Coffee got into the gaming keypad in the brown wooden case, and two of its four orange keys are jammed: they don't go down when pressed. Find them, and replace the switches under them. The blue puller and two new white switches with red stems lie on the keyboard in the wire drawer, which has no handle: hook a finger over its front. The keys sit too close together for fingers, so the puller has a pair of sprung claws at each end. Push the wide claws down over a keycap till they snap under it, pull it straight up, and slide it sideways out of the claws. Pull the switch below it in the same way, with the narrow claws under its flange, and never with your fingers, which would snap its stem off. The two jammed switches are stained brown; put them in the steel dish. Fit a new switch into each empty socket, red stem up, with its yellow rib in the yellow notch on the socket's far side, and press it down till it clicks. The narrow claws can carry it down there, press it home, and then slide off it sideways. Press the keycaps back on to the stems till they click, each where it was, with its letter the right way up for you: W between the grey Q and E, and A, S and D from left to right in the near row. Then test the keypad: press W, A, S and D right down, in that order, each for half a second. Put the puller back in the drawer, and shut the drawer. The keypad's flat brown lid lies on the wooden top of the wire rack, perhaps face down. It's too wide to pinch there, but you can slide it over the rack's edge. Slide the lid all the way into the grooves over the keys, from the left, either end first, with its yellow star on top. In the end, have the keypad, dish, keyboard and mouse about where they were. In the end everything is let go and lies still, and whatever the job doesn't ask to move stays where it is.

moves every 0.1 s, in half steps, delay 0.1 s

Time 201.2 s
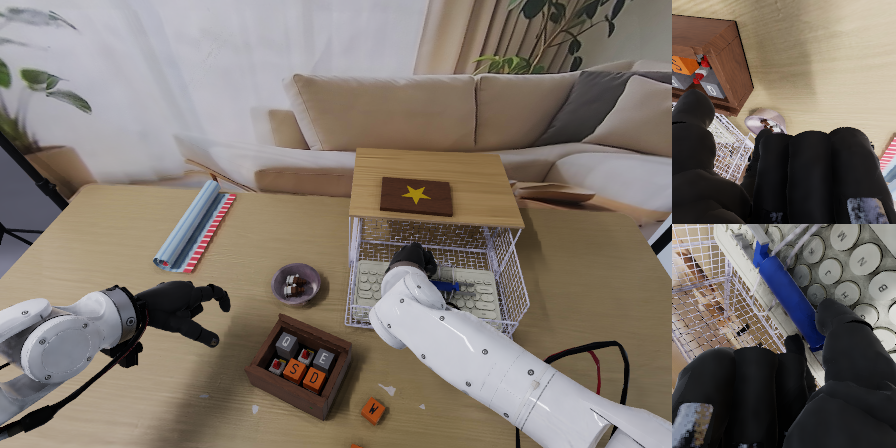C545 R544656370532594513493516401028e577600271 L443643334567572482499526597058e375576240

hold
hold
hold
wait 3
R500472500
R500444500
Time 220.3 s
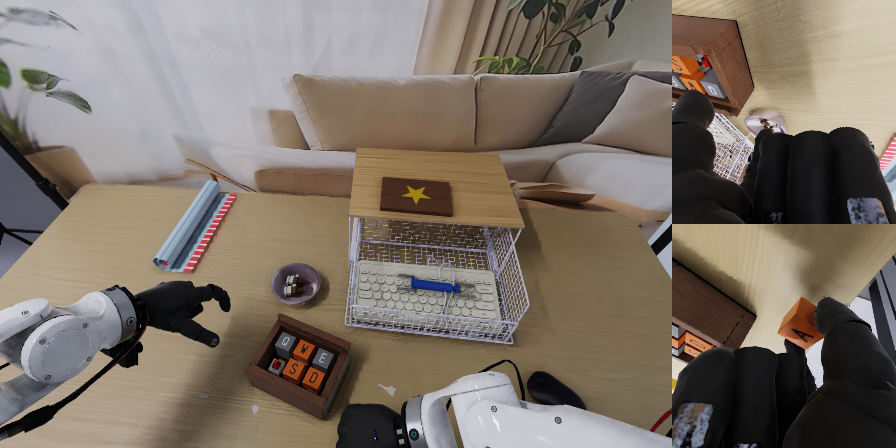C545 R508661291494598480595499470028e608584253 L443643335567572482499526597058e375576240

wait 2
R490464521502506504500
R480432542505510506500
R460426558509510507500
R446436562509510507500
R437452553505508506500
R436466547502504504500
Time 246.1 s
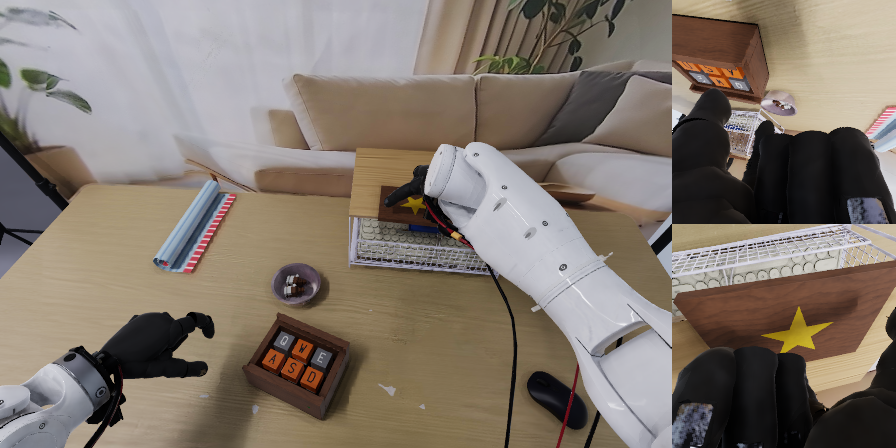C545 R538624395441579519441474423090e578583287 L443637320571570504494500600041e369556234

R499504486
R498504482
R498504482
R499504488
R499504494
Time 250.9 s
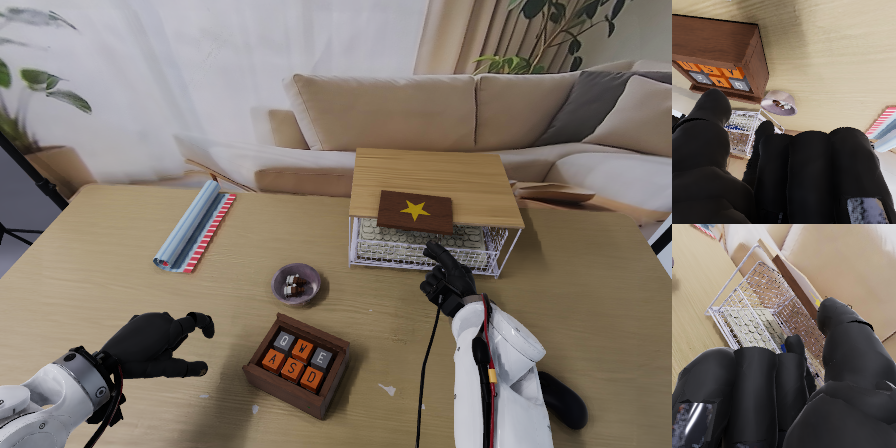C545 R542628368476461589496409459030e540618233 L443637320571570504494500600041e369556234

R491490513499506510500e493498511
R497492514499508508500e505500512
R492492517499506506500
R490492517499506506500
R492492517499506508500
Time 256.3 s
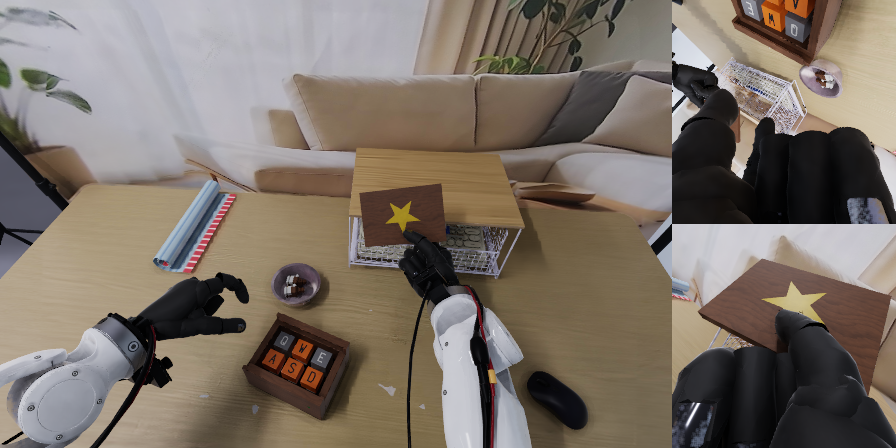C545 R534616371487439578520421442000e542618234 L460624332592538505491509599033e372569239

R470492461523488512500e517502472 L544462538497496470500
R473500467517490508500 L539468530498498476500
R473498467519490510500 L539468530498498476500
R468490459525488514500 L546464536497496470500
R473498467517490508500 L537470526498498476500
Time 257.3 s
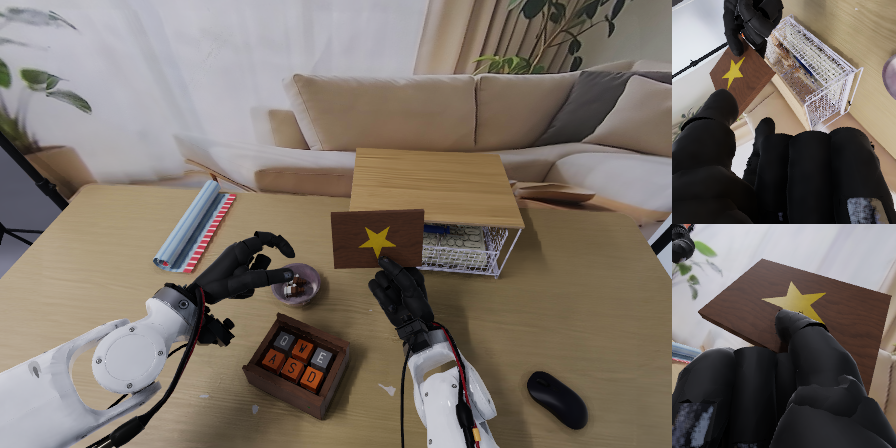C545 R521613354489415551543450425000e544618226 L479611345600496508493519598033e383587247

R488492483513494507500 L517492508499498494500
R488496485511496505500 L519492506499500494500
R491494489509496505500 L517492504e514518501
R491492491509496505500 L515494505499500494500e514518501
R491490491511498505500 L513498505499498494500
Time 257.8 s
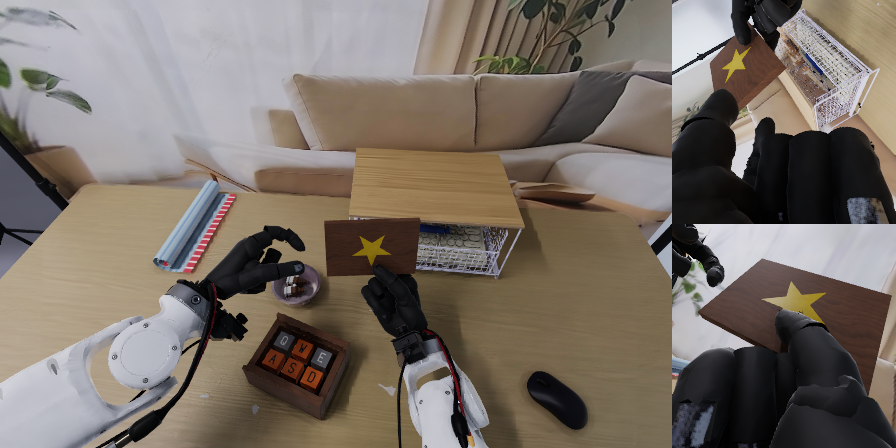C545 R518613350491411544549458424000e544618226 L483608346599491508494519598033e386591248

R491490489511498505500 L513498505
R491492491506496503500 L512500503498500496500
R496494496 L506500501
R500494500
R500494502
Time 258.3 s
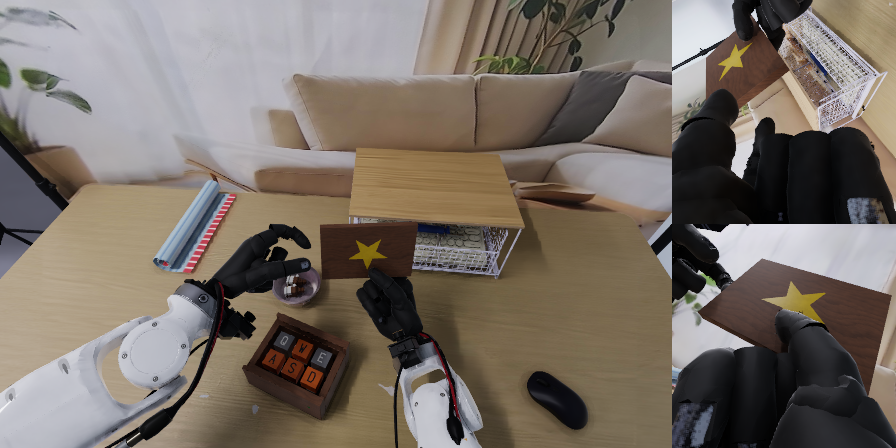C545 R516613348492409540551462423000e544618226 L485608347599488509493520598033e388593249

R500494502
R500494500
hold
hold
hold
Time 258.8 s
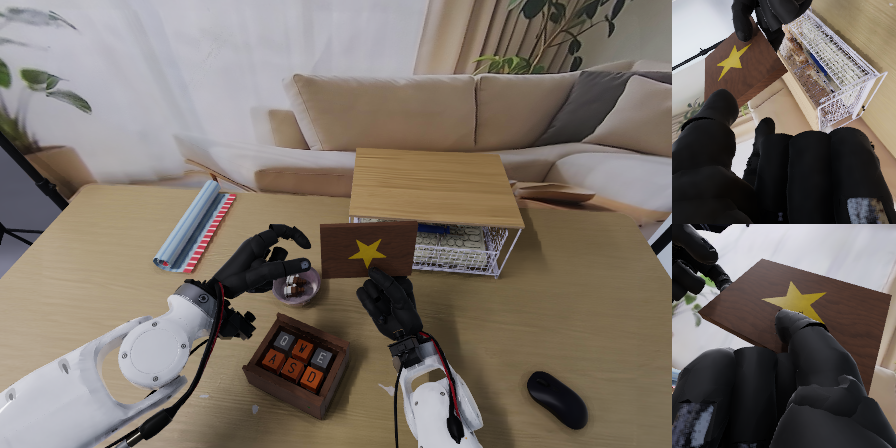C545 R516612348492408539552463423000e544618227 L485608347599488509494520598033e389593248

L506502499503498486500
L510504501503494472500
L510516499499492468500
L510516499499492468500
L510516499501494466500
L510516499501494466500
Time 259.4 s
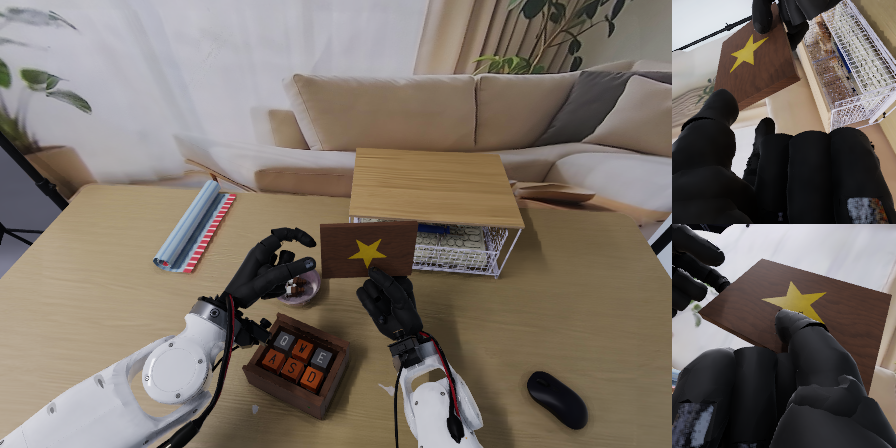C545 R516612348492408539552463423000e544618227 L488608347592462513494519598033e396600247

L510518501501492468500
L512514499501492466500
L518506500498496480500
L522498504
L519490504
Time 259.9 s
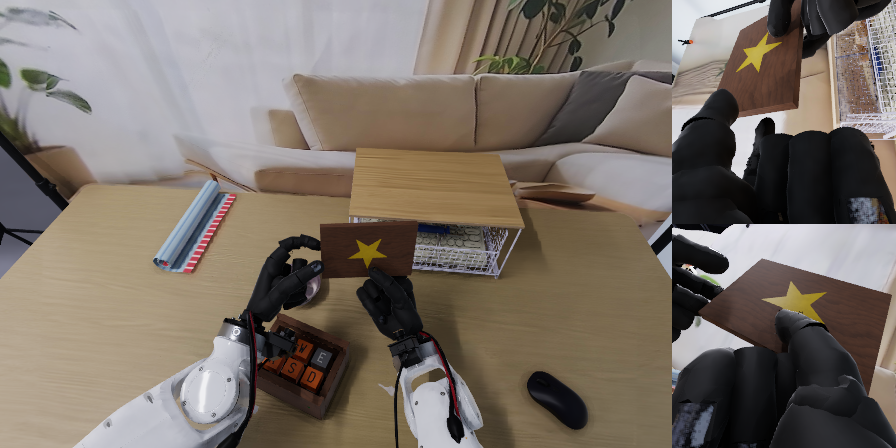C545 R516612348492408539552463423000e544618227 L491610347579441517494520598033e407608247

L512490501
L510492501
L512492503
L516490502
L514490503
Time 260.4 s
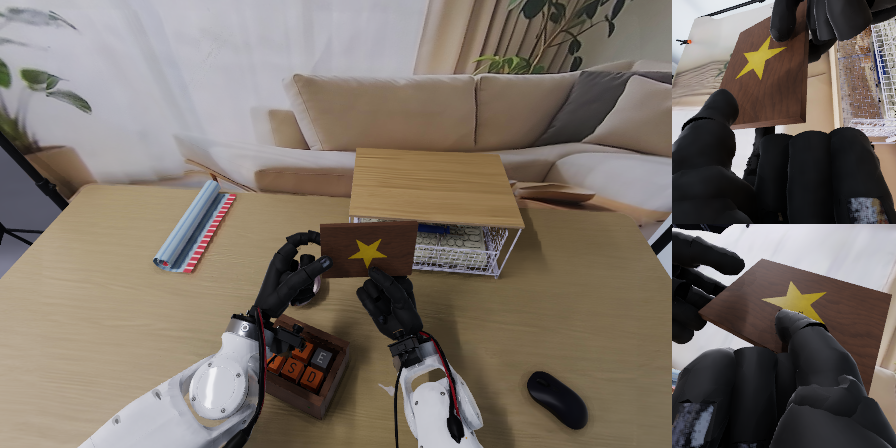C545 R516612348492408539552463423000e544618227 L495608348579441517494520598033e409609248

L514490501
L510492501
L506496499500500500468
L502498500500500502468
hold
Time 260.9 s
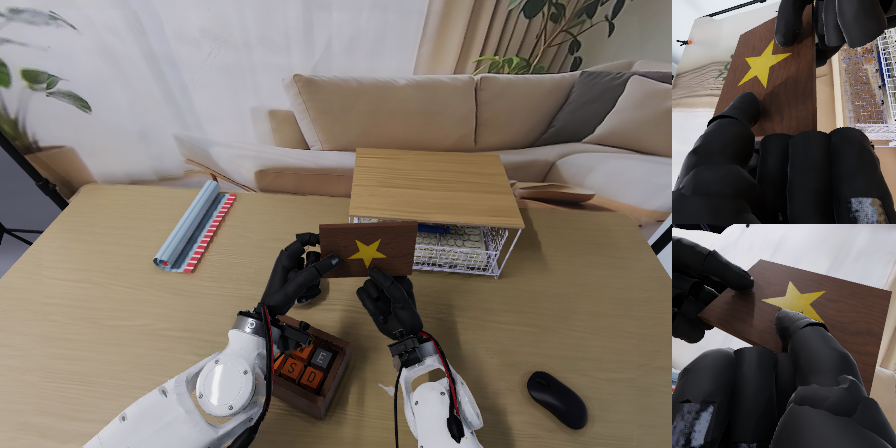C545 R516612348492408539552463423000e544618227 L497606349579441517494520598008e410609249

L500498500502500500495
L500500500502500500495
hold
hold
hold
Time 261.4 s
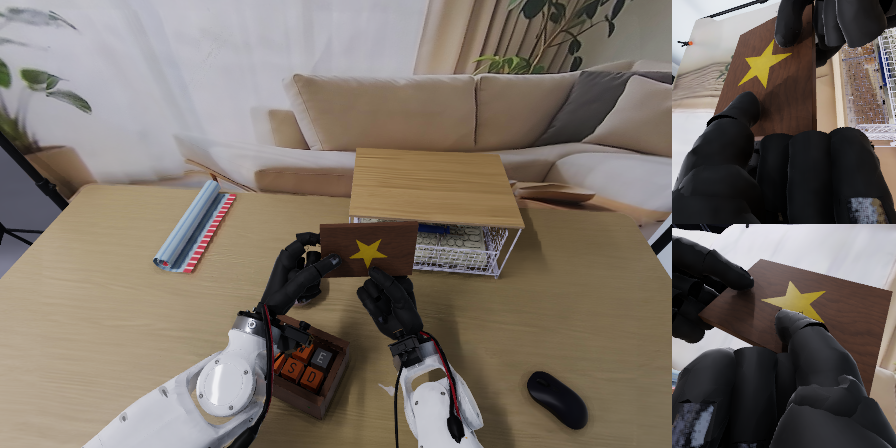C545 R516612348492408539552463423000e544618227 L497606349579441516494519598008e410609249

hold
R500500500500500500534
R500500500500500500534
R500500500500500500523
hold
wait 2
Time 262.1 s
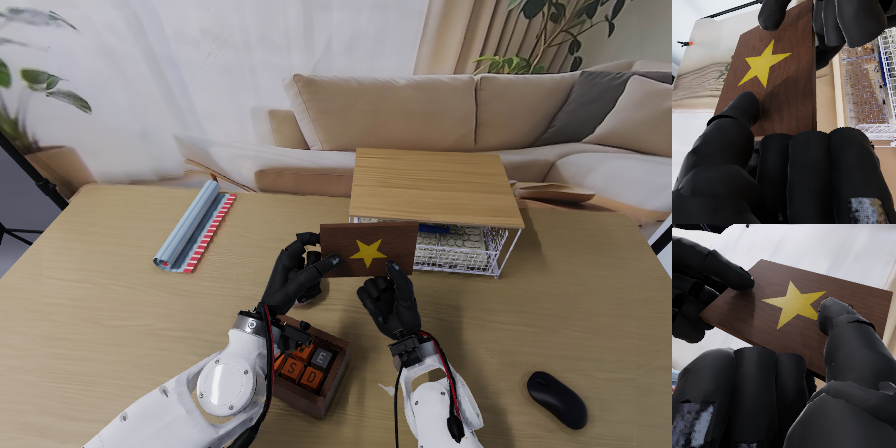C545 R516612348492408539552463423031e544618227 L497606349579441516494519598008e409609249

hold
R501518494 L497478508
R503534488 L496454517
R511536491503500492500 L465456512492502499495
R521528494508498483500 L438476498484504498495
R522518500509500485500 L443494494488502501495
R514518501510498479500 L447502491482504502495
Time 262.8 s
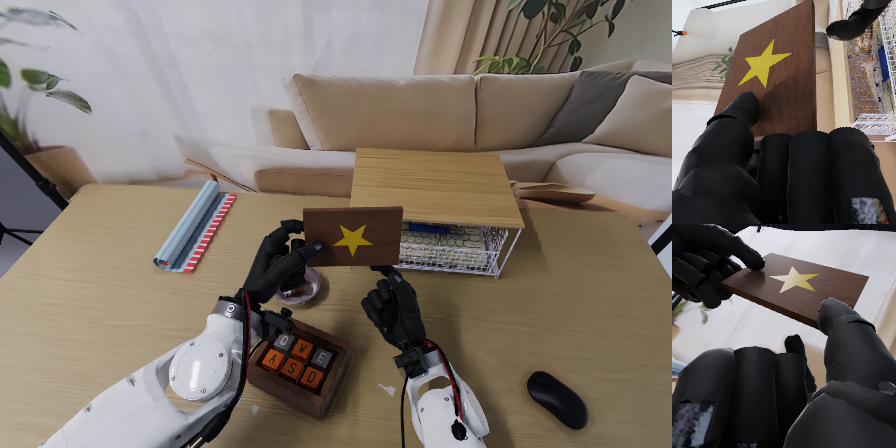C545 R519618346485407534550463421031e548618229 L488601350580443520496527596008e401604247

R506522497513496471500 L437508490472508499495
R508516501510498479500 L451502493484506500495
R502516500510496481500 L455506492486506501495
R495518494513496473500 L443516492476508500495
R502516498510498477500 L449512497482504502495
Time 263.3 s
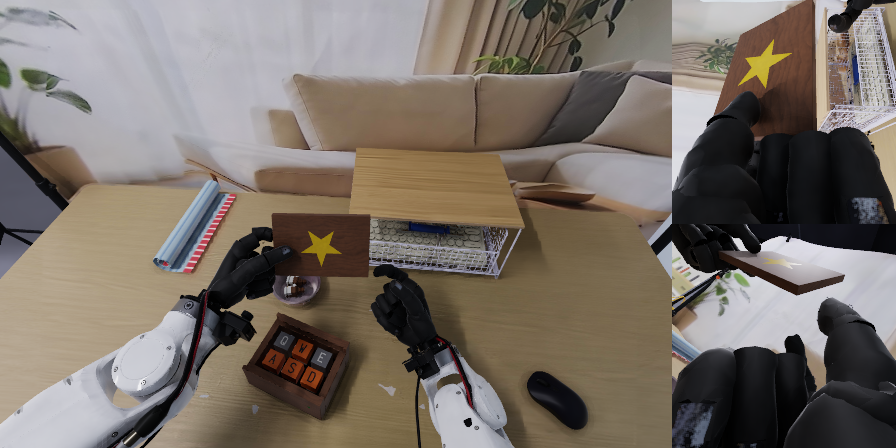C545 R519621345466409524545462419031e553619233 L476604349581447526501545589008e390597243

R498514496510496479500 L453514497484504502495e472474481
R491518493511496473500 L445524493478508502495
R495514494508498479500 L447520497484504504495
R493514495510498479500 L450522499484504504495
R487514493513496471500 L445534497478508502495
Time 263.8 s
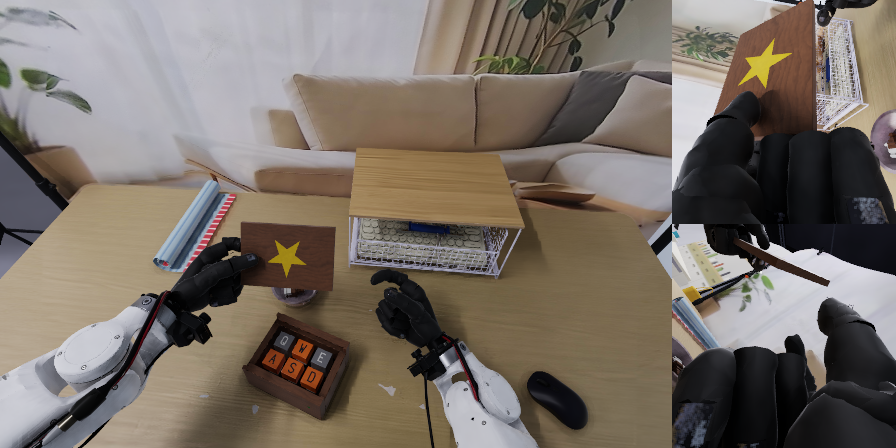C545 R517625343447416514540461417031e559618235 L464609348583452530505559580008e382588239

R493510495510496477500 L452526501484506504495
R489508493510498477500 L452528503484504504495
R481512490513496471500 L448536501478508504495
R487506491510496481500 L456526504484504504495
R487506491510498479500 L456524506486504503495
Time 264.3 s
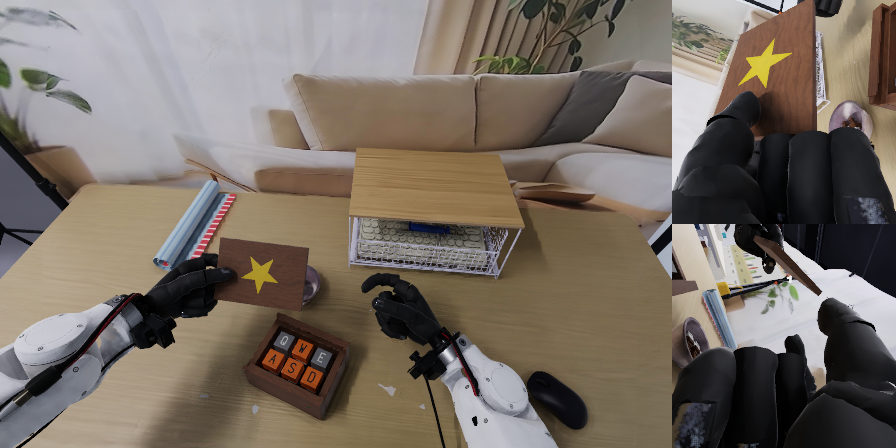C545 R513628341429430504534461414031e563617235 L452617348586460532508573568008e378582238

R477508490513498469500 L452536503480508504495
R485504491508498479500 L458528506486504505495
R483504490508496479500 L464528506486504503495
R473510487511496469500 L460538504480508504495
R466506485515494464500 L451546509477508506495
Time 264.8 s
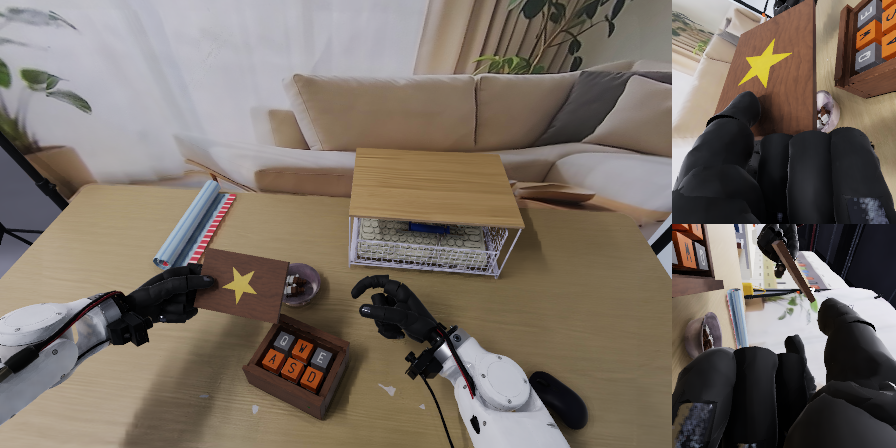C545 R508630339415448496527462412031e566617235 L443626348589468533509582556008e377579240

R464504484515494464500 L457544510479508506495
R462502486513494467500 L463542510479506506495
R460500486513494467500 L467540509479506506495
R460500486515494464500 L471538509481508506495
R460498486515494464500 L473536511481508506495
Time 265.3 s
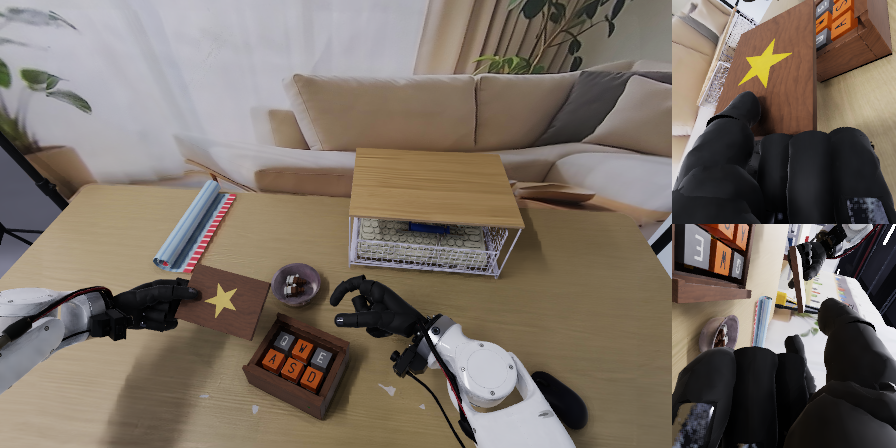C545 R498632336403480487519465408031e570616234 L433638349593480531508593537008e379581246

R459498488513494465500 L477534510479506506495
R459494490513492467500 L481530510479506508495
R459494492515492466500 L487528509481506508495
R461496492515492464500 L489524509483506508495
R461494492515492464500 L493522509481506508495
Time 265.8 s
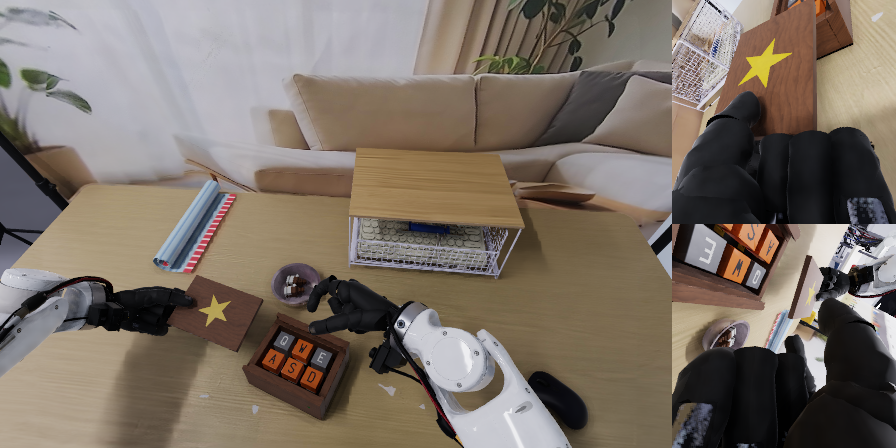C545 R489633334403515481514470406031e572615237 L428648350596493527502598518008e383582256

R461494492515492464500 L493520509481506508495
R461496492513492467500 L497516508482506506495
R465498491511492469500 L499512506484506506495
R477496494508494479500 L501504506490502505495
R479496494508494481500 L503502506
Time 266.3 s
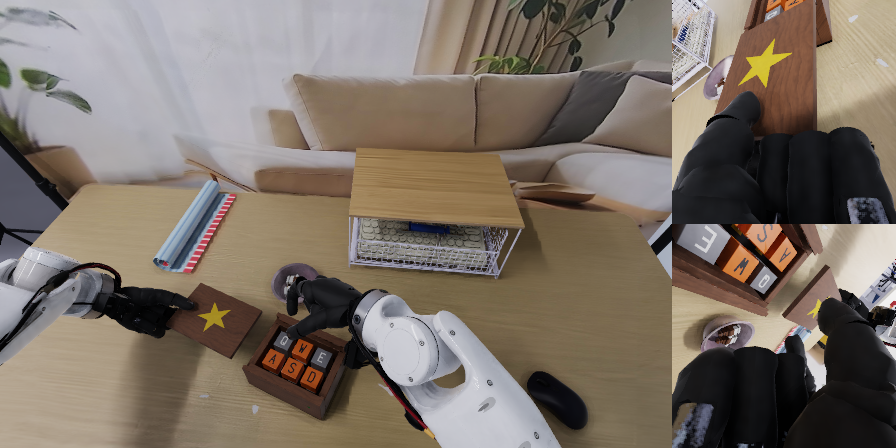C545 R481633332413545479511476403031e572614244 L427653351597503522496600502008e388582265

R481502496508494479500 L504504502498502500495
R479498494506494479500 L506506501496502500495
R488498497505496487500 L502502504
R486496497505496487500 L504500502
R488504497506496481500 L504502500
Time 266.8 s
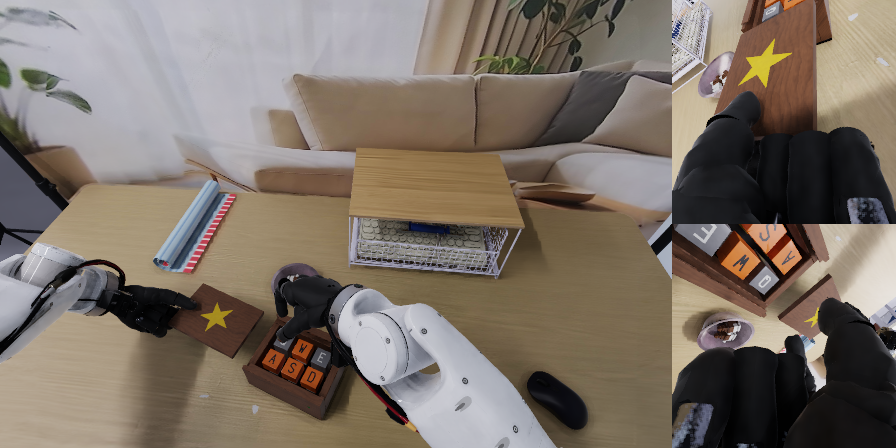C545 R477634331423560479511480403031e572613251 L427654351597505522495600500008e389582267

R481500496508494479500 L506502499
R485500495507494485500 L506502499
R490496497504496496500 L504502500
hold
hold
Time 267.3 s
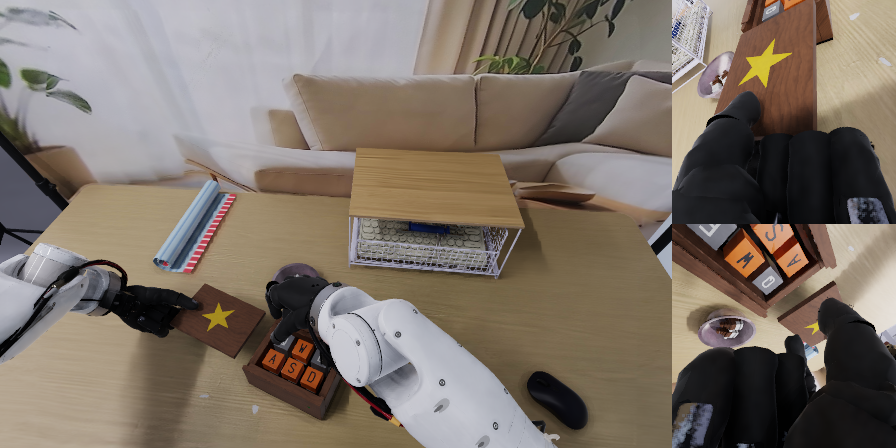C545 R475634331431570480512483402031e570611255 L428655352597505522495600500008e389582267

hold
L508502495
L515504492502500498495
L517504492
L515504492502500498495
L515502492
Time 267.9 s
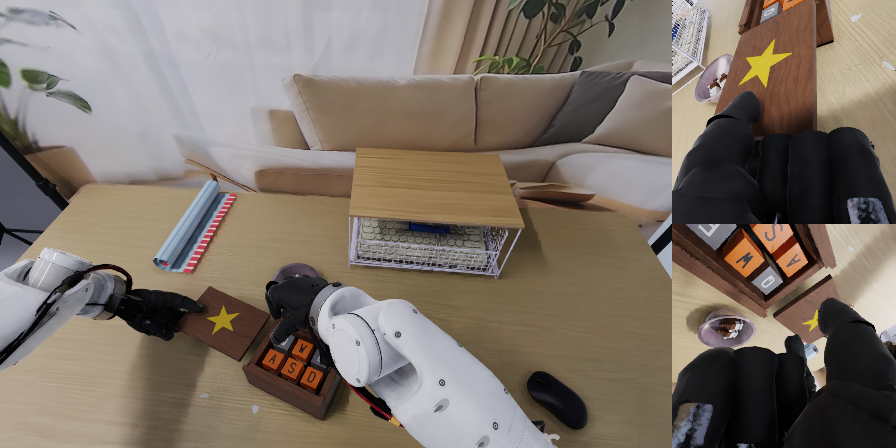C545 R475634331431570480512483402031e570611255 L431656350598504522496600501008e389583266

L515500492
L513498493
L513498493
L510504495
L506508495
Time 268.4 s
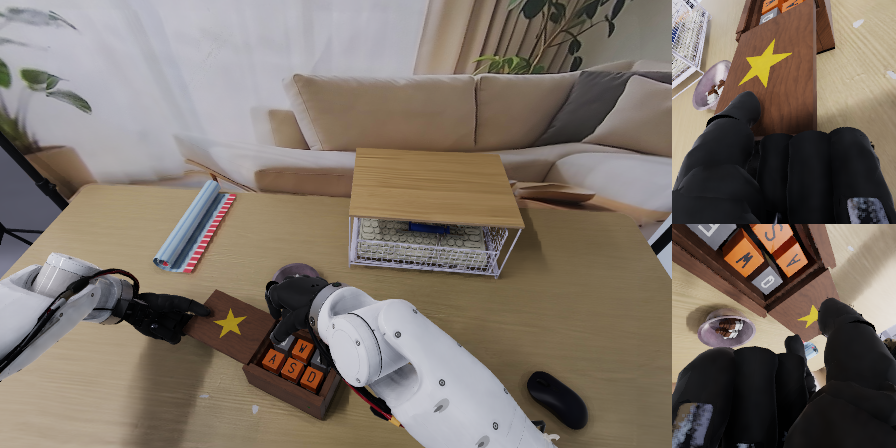C545 R475634331431570480512483402031e570611255 L434656349598504522496600501008e388584264

L510506495
L514504495
L515502492
L515500492500500498495
L513498493
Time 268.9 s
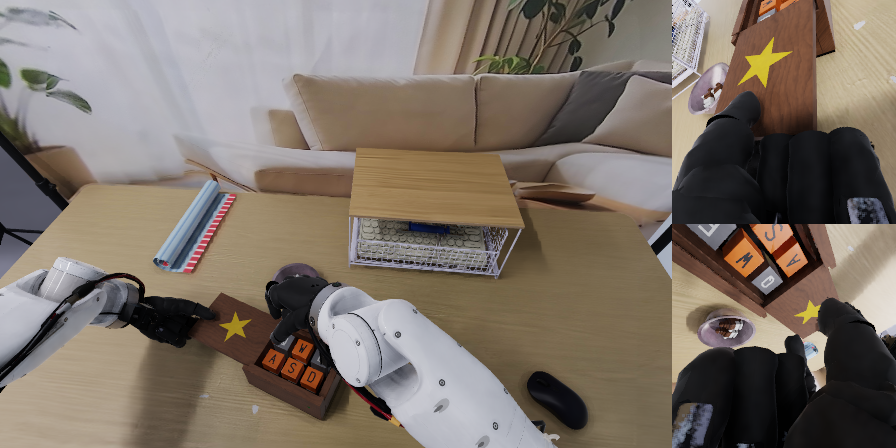C545 R475634331431570480512483402031e570611255 L437657348598503522496600501008e389585263

L511498493
L508498495
L504500498
hold
hold
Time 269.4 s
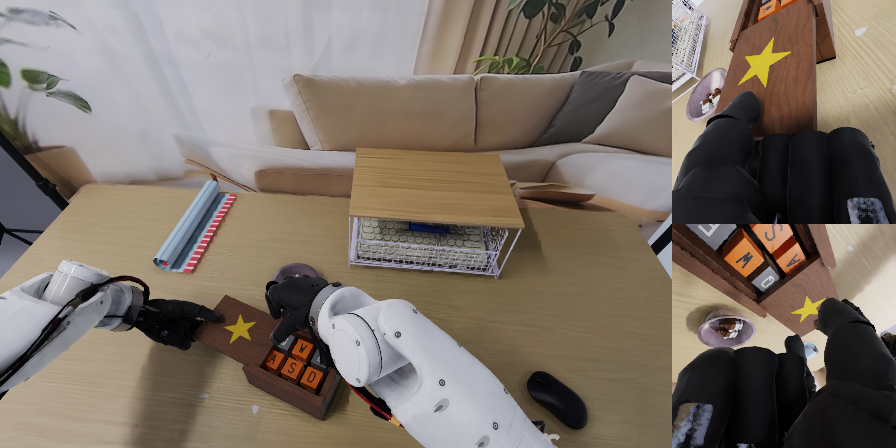C545 R475634331431570480512483402031e570611255 L439657347598503522497600501008e388586261

hold
L517498490
L536500482
L550500477
L548500477
L548498477
L548498477
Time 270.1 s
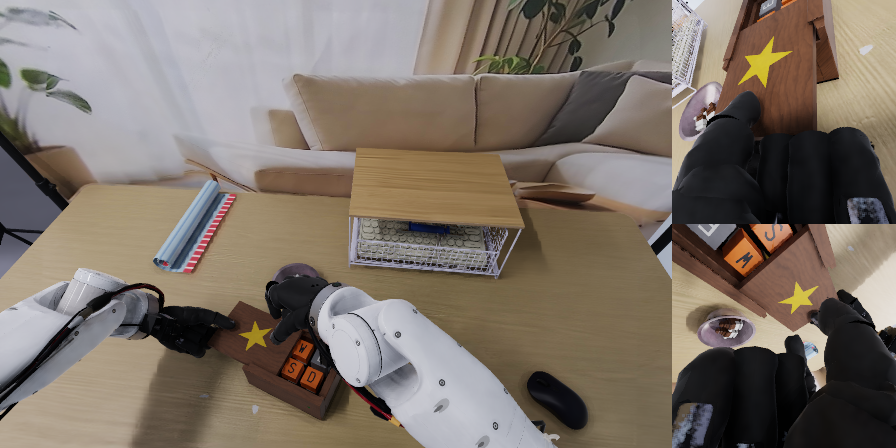C545 R475634331431570480512483402031e570611255 L448658343597503522497600501008e388588258

L550500477
L548500477
L533500485
L515500490500500498519
L504500498500500500519e494492503
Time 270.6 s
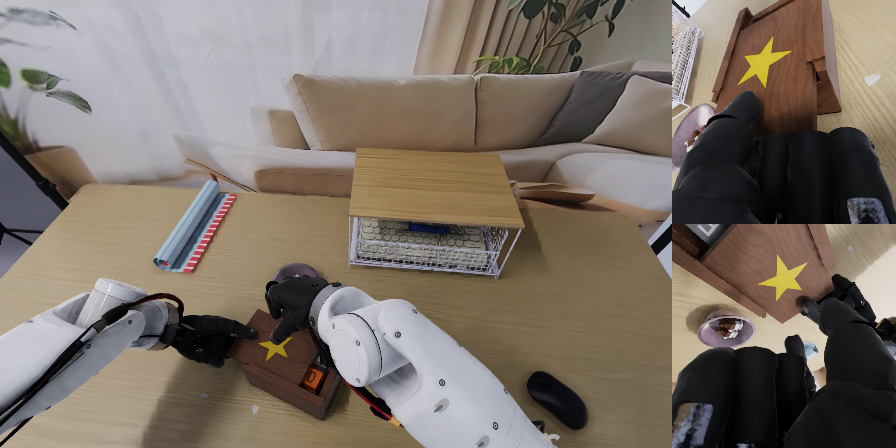C545 R475634331431570480512483402031e570611255 L458658339597503522497600502009e389590256

L502500498500500500512e494492505
hold
hold
hold
hold
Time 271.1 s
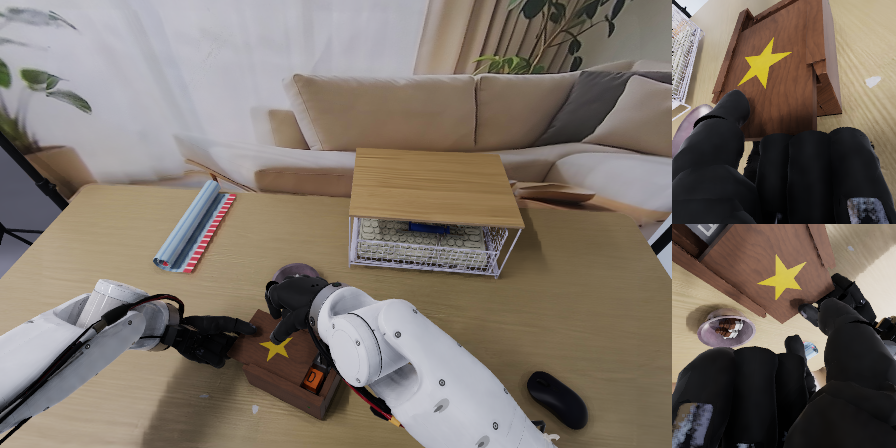C545 R475634331431570480512483402031e570611255 L458658338597502523497600502021e388589256

L488500505
L477500510
L471500515
L477500512
L481500510
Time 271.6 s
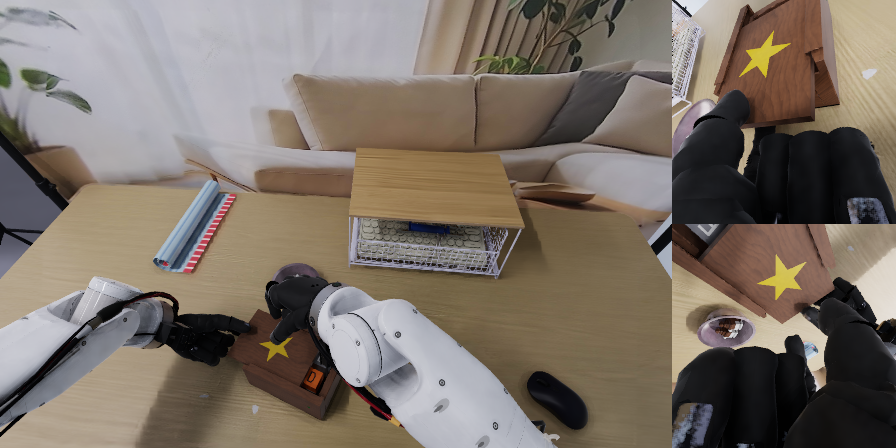C545 R475634331431570480512483402031e570611255 L455658340597502522497600501021e388588257

L483500508
L483500508
L483500510
L485500510e495486511
L490500505e495488509
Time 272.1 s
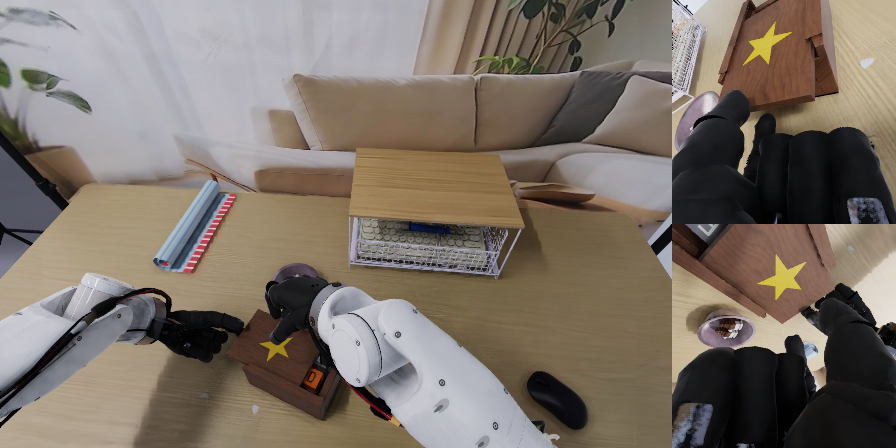C545 R475634331431570480512483402031e570611255 L451657341597502522498600501021e387587258

L494502503
hold
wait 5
L496478500
L494458499
L508466495
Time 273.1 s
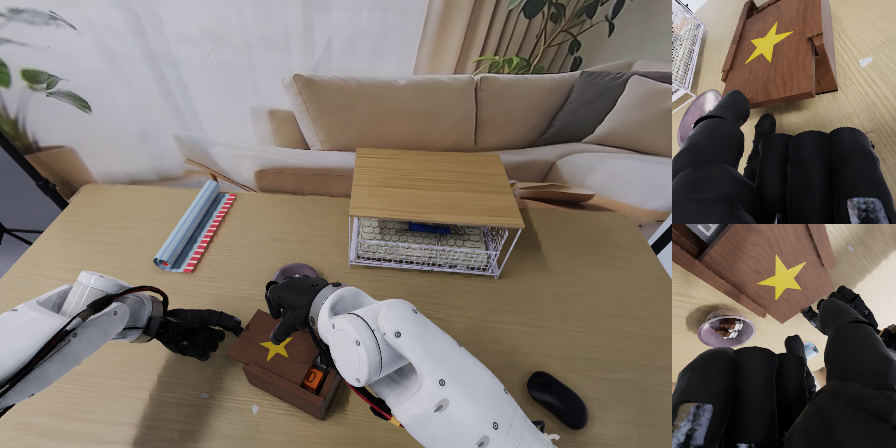C545 R475634331431570480512483402031e570611255 L450655341597503523497600501021e386585258

L525486489
L534500480
L536502480
L538502480
L538500480
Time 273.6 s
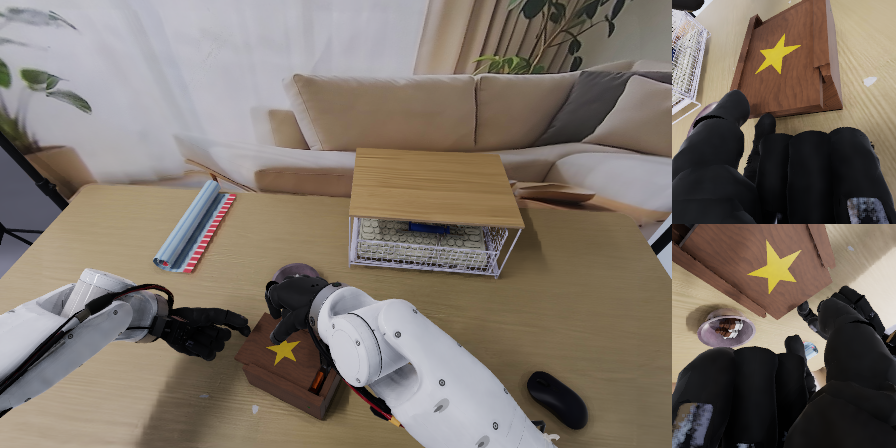C545 R475634331431570480512483402031e570611255 L455652339597503523496600502021e385585256

L527500485e496494502
L519500488e497490506
L509502493
L511498493
L508498495
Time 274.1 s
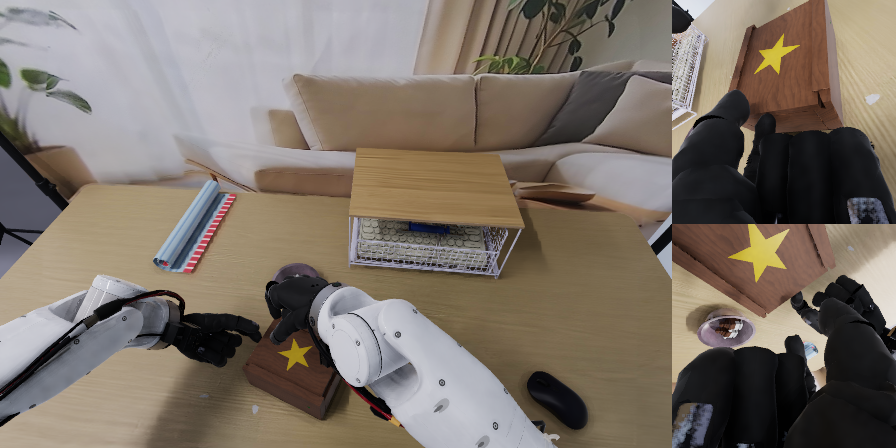C545 R475634331431570480512483402031e570611255 L460653337597503523497600502021e385585256

L507498493
L494494501
L484492504
L479492508
L477494508
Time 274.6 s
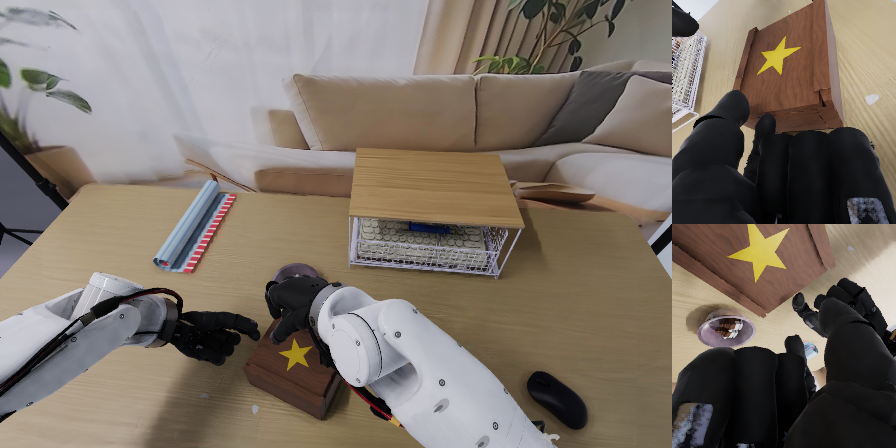C545 R475634331431570480512483402031e570611255 L459651337597502522498600502021e384584256

L481494508
L482496506e493482509
L484498506e493482509
L484498506
L486496505
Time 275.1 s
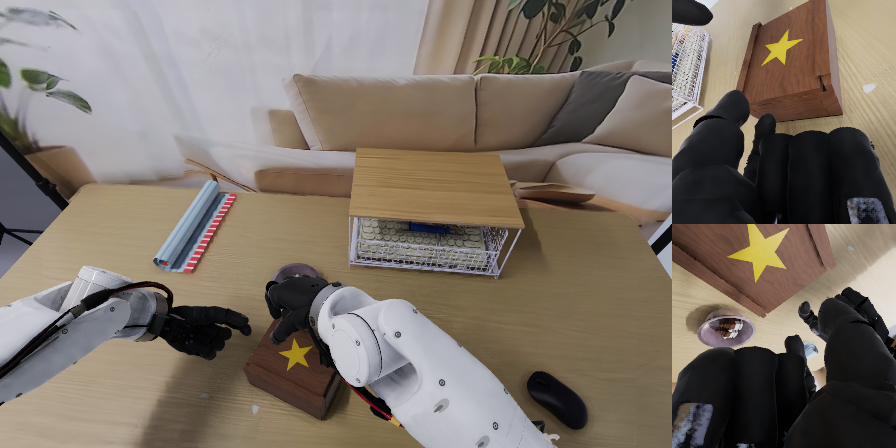C545 R475634331431570480512483402031e570611255 L455650339597502523497600501022e383581258

L490498503
L494500501
hold
hold
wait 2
R523488488500500500527 L481480490500500500537
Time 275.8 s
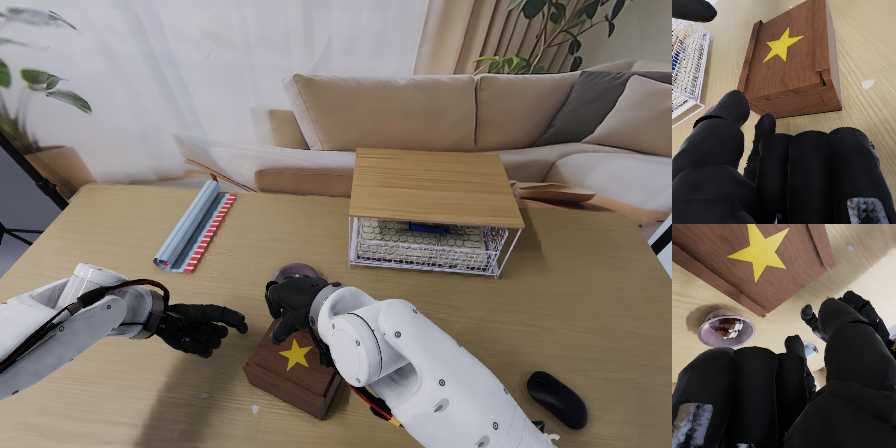C545 R475634331431570480512483402031e571611255 L453650340597502522497600502022e382580257

R548474473500500500527 L460460480500500500537
R557472472500502498513 L456454478500500500516
R538482482 L474470483
R530486483 L480476484
R530488483 L480478484
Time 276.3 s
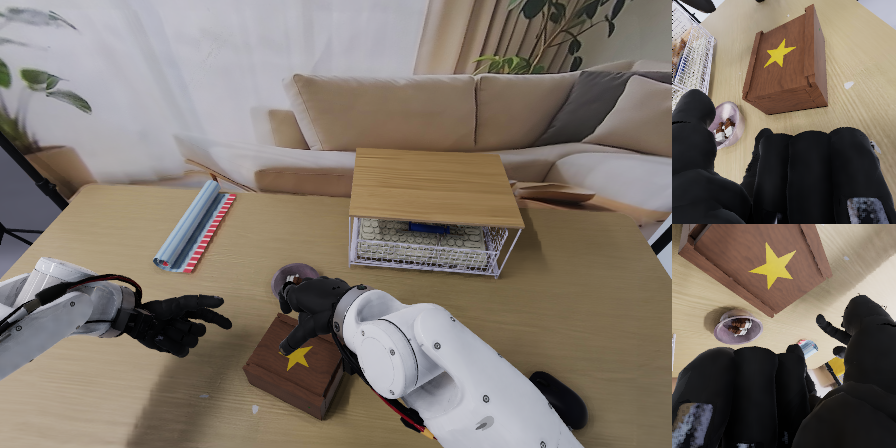C545 R483628326431570480512483402057e578610251 L445642336597503522497600502057e377574253

R531488485 L479478488
R525490487 L485482489
R521492490 L489484491
R517494492 L491488491
R517496492 L493490493
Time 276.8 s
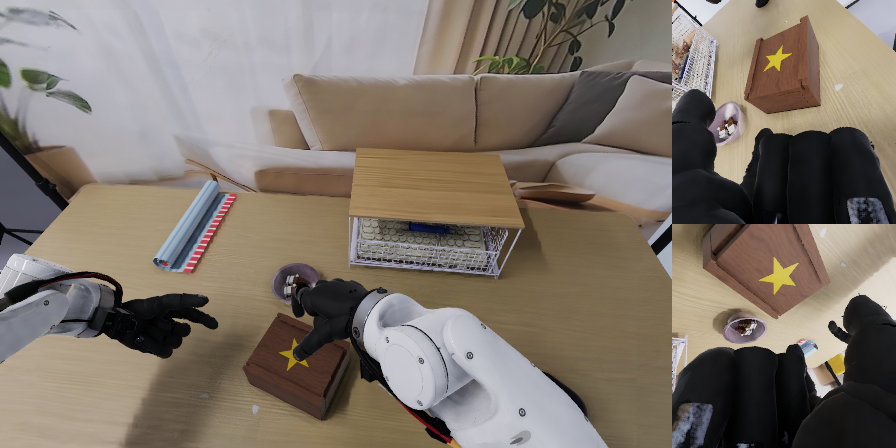C545 R489625323431570480512483402057e584608248 L441637334597503522497600502057e374569250

R515498492 L493490493
R515498492 L493490493e494480497
R515496492 L491490493e494480499
R512498497 L496494496
R506502499 L502496500
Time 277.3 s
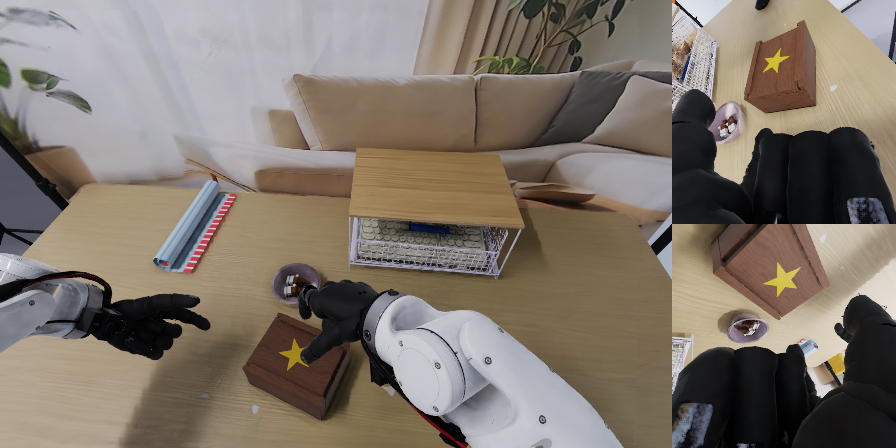C545 R491623321431570480512483402057e586607246 L438635332597503523497600501057e373566248

R504504500 L504498500
R504504500
R502504500
R502504500
R502502500
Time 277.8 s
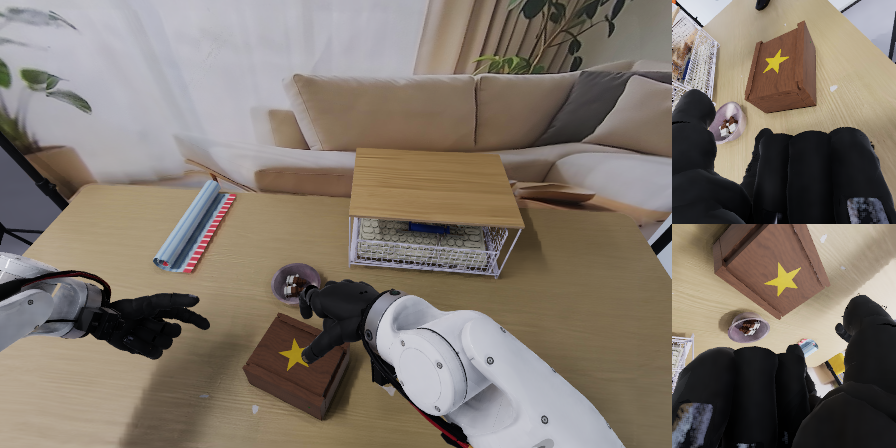C545 R492623321431570480512483402057e586607246 L438635332597503523497600501057e373566248

hold
hold
hold
hold
hold
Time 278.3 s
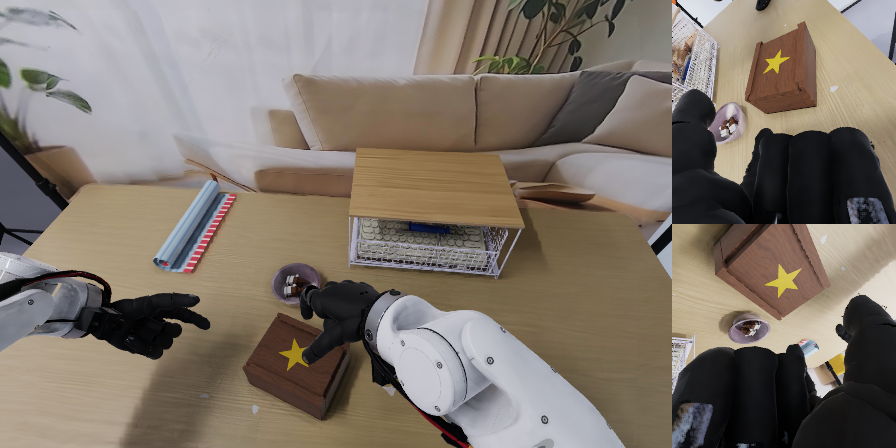C545 R492624321431570480511483402057e586607246 L438635332597503522497600501057e373566248

hold
hold
hold
hold
hold
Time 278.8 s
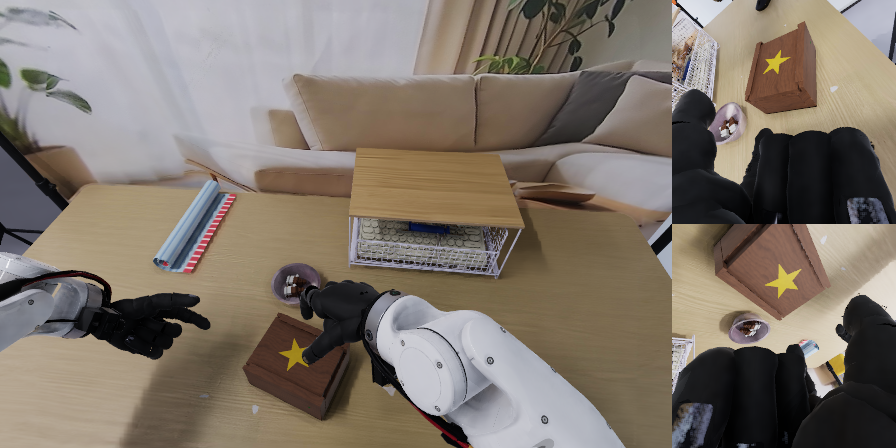C545 R492624321431570480511483402057e586607246 L438635332597503522497600501057e373566248

done
